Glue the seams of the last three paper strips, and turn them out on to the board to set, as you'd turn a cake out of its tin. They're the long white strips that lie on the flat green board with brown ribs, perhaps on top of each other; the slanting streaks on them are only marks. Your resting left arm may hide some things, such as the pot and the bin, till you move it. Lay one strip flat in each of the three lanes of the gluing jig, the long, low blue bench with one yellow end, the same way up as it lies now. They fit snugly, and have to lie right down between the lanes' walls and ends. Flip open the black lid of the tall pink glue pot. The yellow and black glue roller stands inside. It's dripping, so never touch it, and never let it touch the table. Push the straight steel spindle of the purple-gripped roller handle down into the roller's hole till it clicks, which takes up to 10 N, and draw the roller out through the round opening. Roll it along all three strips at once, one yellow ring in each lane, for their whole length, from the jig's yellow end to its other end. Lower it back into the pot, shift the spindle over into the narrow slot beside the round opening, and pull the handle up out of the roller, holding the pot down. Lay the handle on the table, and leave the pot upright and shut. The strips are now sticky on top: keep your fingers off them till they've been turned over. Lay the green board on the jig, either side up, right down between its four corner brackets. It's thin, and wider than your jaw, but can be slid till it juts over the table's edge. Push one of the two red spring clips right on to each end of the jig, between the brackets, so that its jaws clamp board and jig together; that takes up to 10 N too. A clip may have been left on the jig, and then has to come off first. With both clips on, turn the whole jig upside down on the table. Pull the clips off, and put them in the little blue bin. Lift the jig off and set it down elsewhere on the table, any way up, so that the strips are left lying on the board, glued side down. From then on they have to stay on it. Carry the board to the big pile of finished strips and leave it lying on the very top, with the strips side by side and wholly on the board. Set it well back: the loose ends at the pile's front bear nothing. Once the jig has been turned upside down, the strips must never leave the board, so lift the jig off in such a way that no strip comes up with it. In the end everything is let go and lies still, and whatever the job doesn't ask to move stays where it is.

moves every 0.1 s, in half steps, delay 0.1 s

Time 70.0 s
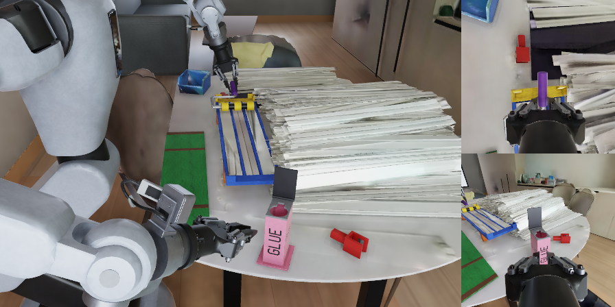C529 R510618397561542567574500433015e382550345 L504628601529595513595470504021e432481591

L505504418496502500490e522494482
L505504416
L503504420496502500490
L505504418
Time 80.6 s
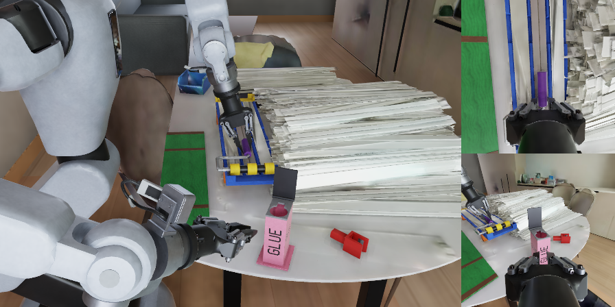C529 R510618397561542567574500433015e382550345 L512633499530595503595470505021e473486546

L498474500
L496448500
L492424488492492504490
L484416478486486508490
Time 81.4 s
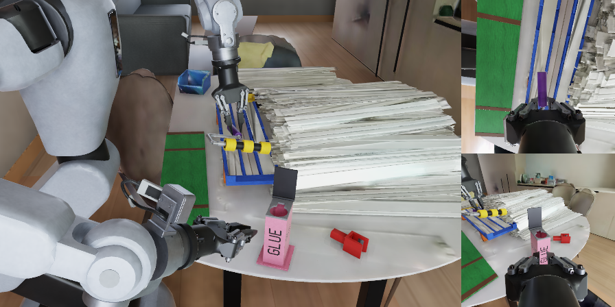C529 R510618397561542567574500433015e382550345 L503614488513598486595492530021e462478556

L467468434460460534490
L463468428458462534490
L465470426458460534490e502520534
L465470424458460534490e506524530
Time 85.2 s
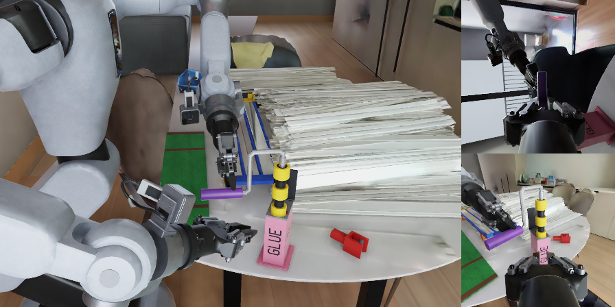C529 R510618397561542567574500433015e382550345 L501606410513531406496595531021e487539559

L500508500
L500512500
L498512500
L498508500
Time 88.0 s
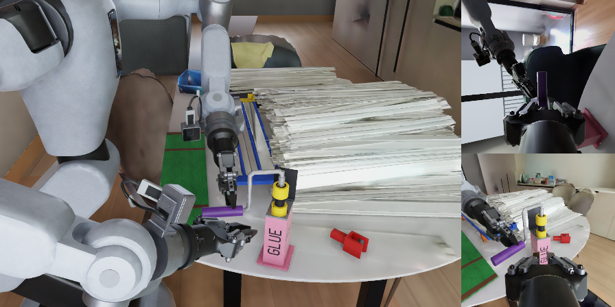C529 R510618397561542567574500433015e382550345 L501617410513531406496595531021e488545557

L500508500
L498508500
L498508498
L498512500
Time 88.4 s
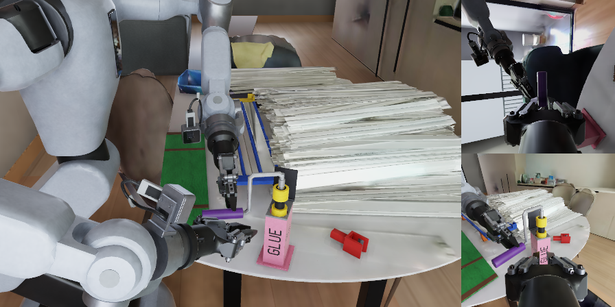C529 R510618397561542567574500433015e382550345 L501618410513531406496595531021e488546557

L500510500
L498508500
L498508500
L498510500e504496490
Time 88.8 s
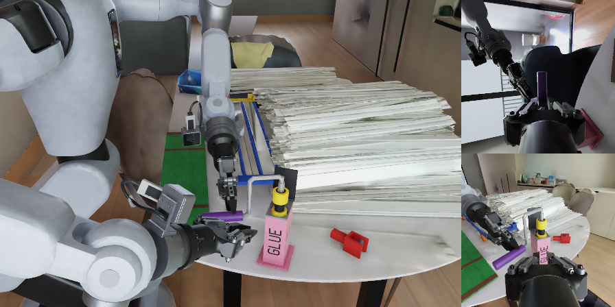C529 R510618397561542567574500433015e382550345 L501620410513531406496595531021e488547556

L498512500e504496488
L500510500
L502506500
L502508500
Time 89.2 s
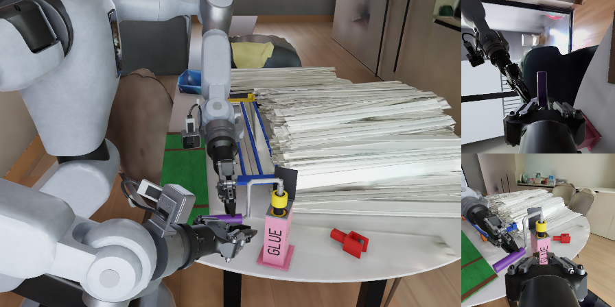C529 R510618397561542567574500433015e382550345 L501622410513531406497595531021e489547555

L500510500
L498512500
L498510500
L498508500
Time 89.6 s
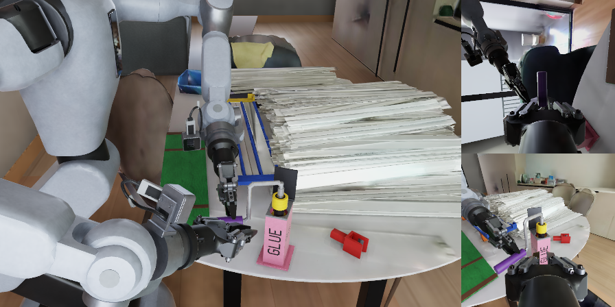C529 R510618397561542567574500433015e382550345 L501623410513531406496595531021e489548554

L500508500
L498508498
L498510500
L498512500
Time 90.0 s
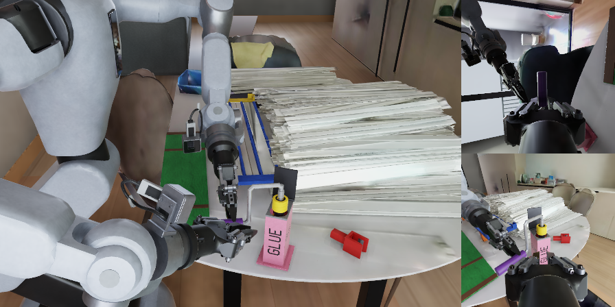C529 R510618397561542567574500433015e382550345 L502624410513531406496595531021e489548554

L500510500
L498508500
L498508500
L498510500
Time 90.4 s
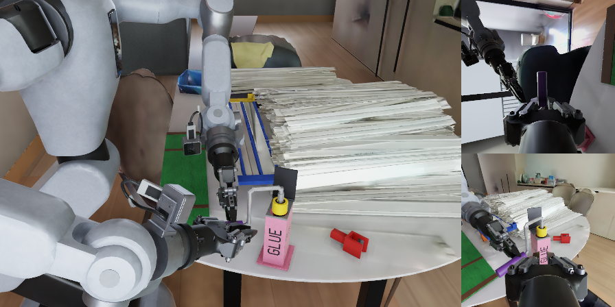C529 R510618397561542567574500433015e382550345 L502626410513531406496595531021e489549554

L498512500
L496508500
L496508500e504496490
L498508498e504496488
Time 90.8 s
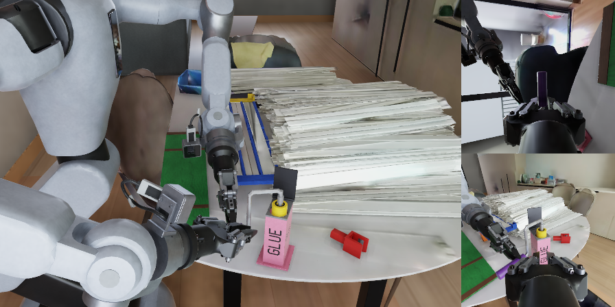C529 R510618397561542567574500433015e382550345 L501628410513531406496595531021e489550553

L502510500
L502510500
L498508500
L498508500
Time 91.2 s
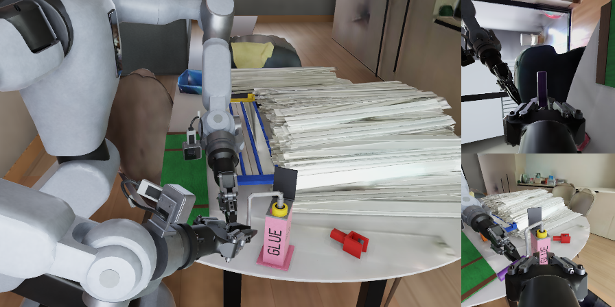C529 R510618397561542567574500433015e382550345 L502629410513531406496595531021e489550552

L500510500
L498512500
L496512500
L498508500
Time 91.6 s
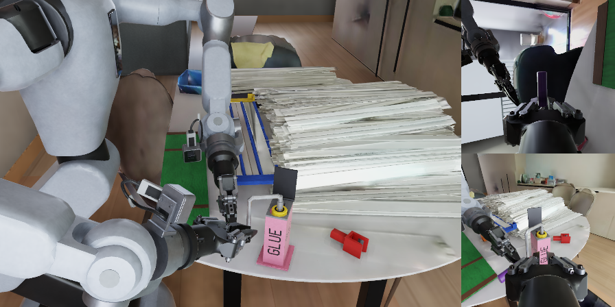C529 R510618397561542567574500433015e382550345 L502631410513531406496595531021e489551551

L498508500
L498508500
L498510500
L498510500
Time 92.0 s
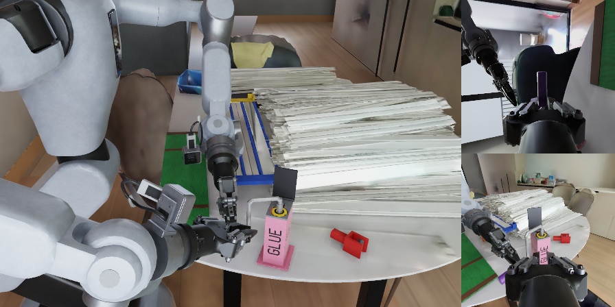C529 R510618397561542567574500433015e382550345 L502632410513531406496595531021e489552551

L498506500
L498504498
L498500498
hold
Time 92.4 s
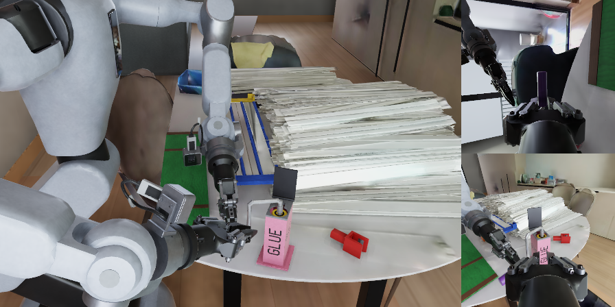C529 R510618397561542567574500433015e384550345 L502633410513531406496595531021e489553551

hold
R518508508496478502540 L498502504498502502490
R536516516492456506540 L498506510
R554520514488448506535 L504508516498500500490
R552530512486448508516 L504506518
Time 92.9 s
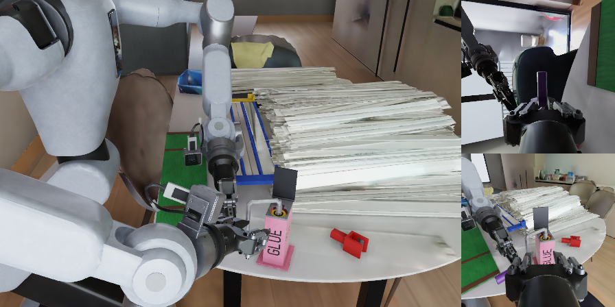C529 R514619401544545578587500451050e400545341 L501633410512530405496595530021e489553551

R538532514488470506506 L506504516
R524532516494490502500 L506502516
R500524512 L506500516
R498508504 L506500518e502484502
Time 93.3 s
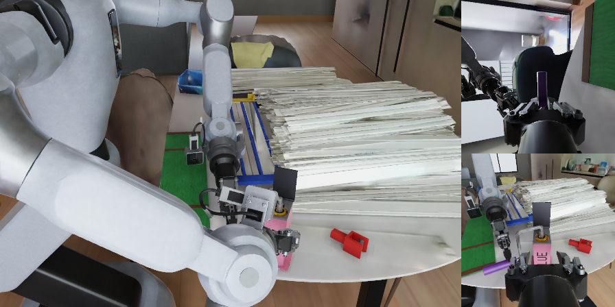C529 R521624406527550582595500468061e426536341 L502634413512529405496596529021e488553553

R500502496 L504502512e502486498
L500502504
hold
hold
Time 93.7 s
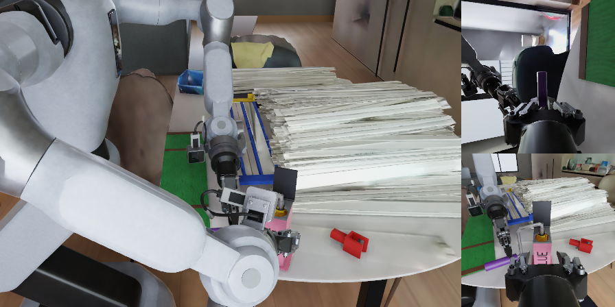C529 R521624406527550582595500468061e427536341 L503634415512529405496596529021e488551553

hold
R504510516500502500492 L500502502
R508516532500502500492 L502502504
R506520544500498502494
R508522544
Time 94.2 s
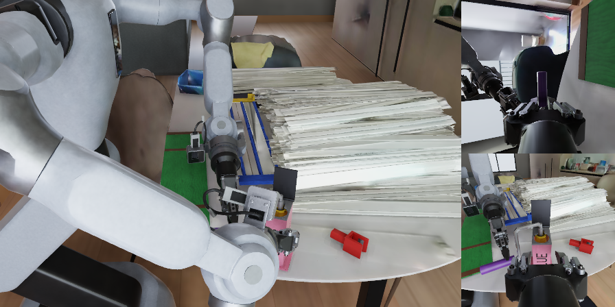C529 R523626409528550582595500467054e430535342 L502634415512529405496596529021e488551553

R508522540
R506522534
R502512520
R498504506
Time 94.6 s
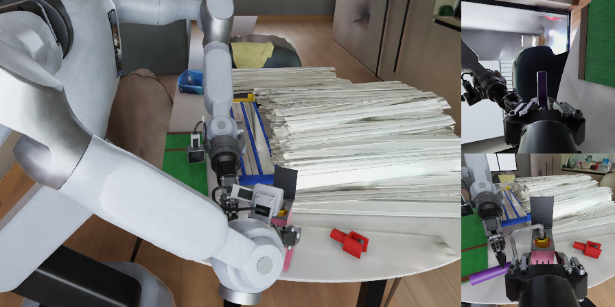C529 R525630416527551582595500468053e436535343 L503634415512529405496596529021e488551554

hold
hold
hold
R500500500500500500471
R500500500500500500471
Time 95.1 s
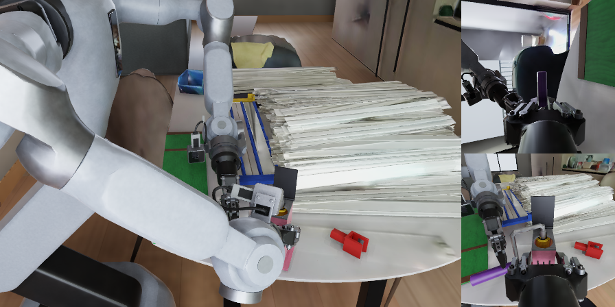C529 R525631417527551582595500468049e437535344 L503634416512529405496596529021e488551554

R500500500500500500480
R500500500500500500483
R500500500500500500483
R500500500500500500483
R500504500
R500506500
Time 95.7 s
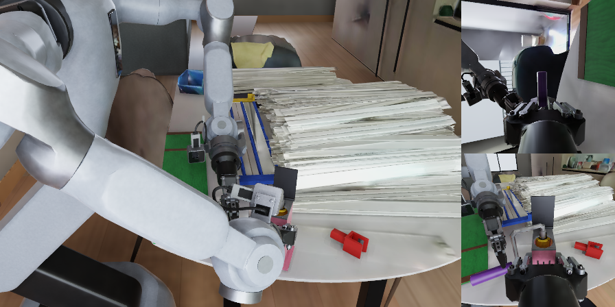C529 R525631417527550582595500468042e437535344 L503634416512529405496596529021e488551554

R500510500
R500512498
R498510498
R498510496
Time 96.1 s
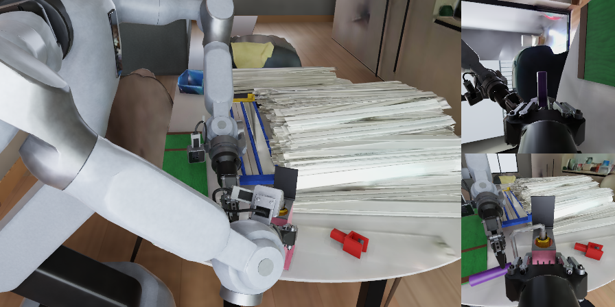C529 R525631417527549582595500468042e438535344 L503634416512529405496596529021e488551554

R498510496
R498510496
R498510496
R498510496
R498510496
R498510496
R498510496 L500490498
R498510496 L500482500
R498510496 L500478500
R498510496 L500476498
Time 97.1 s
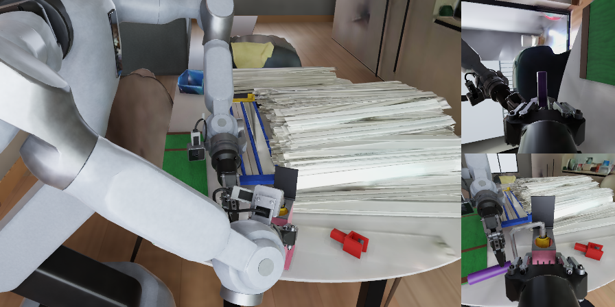C529 R525631418527549582595500469042e438535344 L503633416512530405496595530021e488550554

R496510496 L500470496
R496510496 L502464494
R496510496 L502468494
R496510496 L502472496
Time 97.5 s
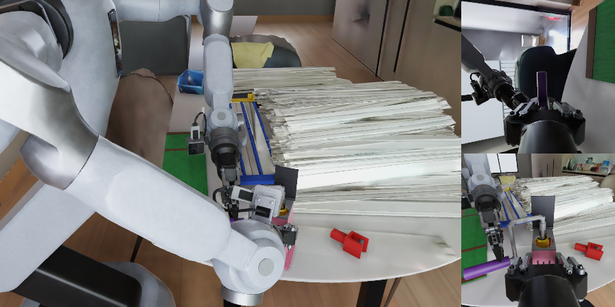C529 R525631418527549582595500468042e438535344 L503628416512530405496595530021e488547555

R496510496 L500478500
R496510496 L500476500
R496510496 L500476498
R496510496 L500476498
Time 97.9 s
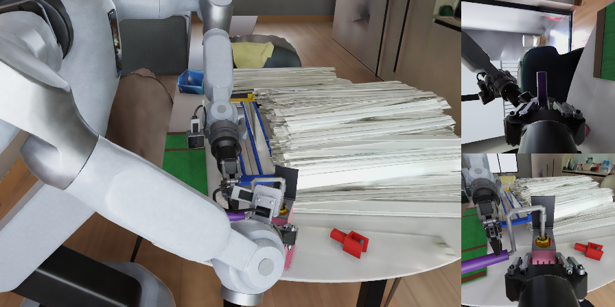C529 R525631418527549582595500468042e438535344 L503624416512530405496596529021e488544557

R496510496 L500486498
R496510496 L502494500
R496510496
R496510496
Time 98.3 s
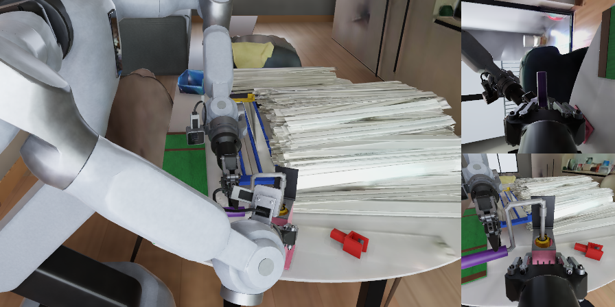C529 R525631418527549582595500468042e438535344 L503622416512529405496596529021e488542557

R496510496
R496510496
R496510496
R496510496
R496510496 L500484498
R496510496 L500466498
R496510496 L498454498
R496510496 L498454500
R496510496 L498454500
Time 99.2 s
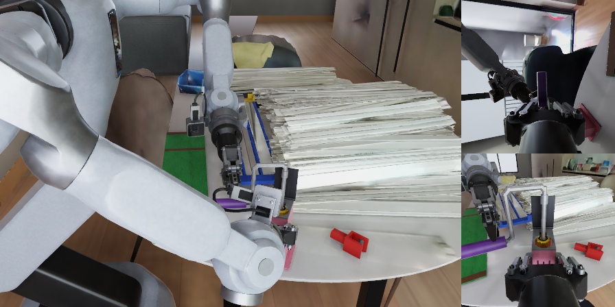C529 R525631418527549582595500468042e438535344 L503615416512530405496596529021e488539559

R496510496 L498454500e492488522
R496510496 L496454498e492492522
R496510496 L496452494
R496510496 L496456492
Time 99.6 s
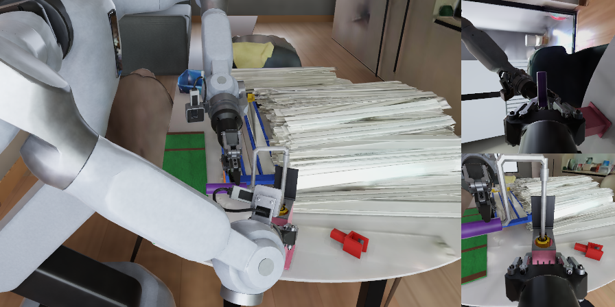C529 R525631418527549582595500468042e438535344 L503606416512530405496595530021e486535563

R496510496 L496462494
R496510496 L496480496
R496510496 L498494498
R496510496
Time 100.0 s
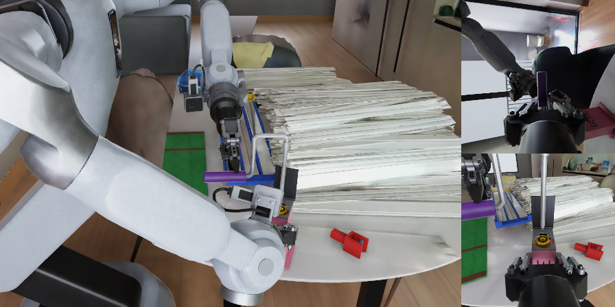C529 R525631418527549582595500468042e438535344 L503600415512529405496596529021e486532563

R496510496
R496510496
R496510496
R496510496
R496510496
R496506496498502502514 L474496504502500504490
R496500496498502502512 L450490508504498506490
R492486482496500502510 L422482535512490514490
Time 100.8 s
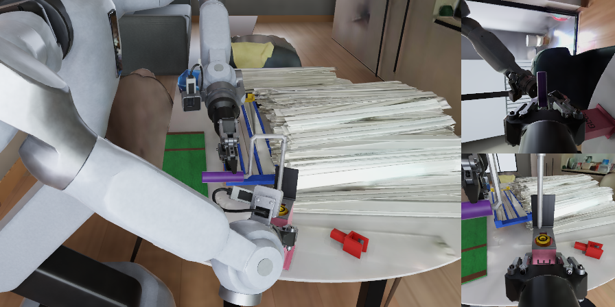C529 R525631417528550582595500468047e436535344 L500600415512531406494595530021e485531565

R490470470 L407480559520482520490
R488452448492500500500 L421484591526478528490
R485438438488500502500 L447494614532476534490
R498406464476500506478 L471498626534472534490
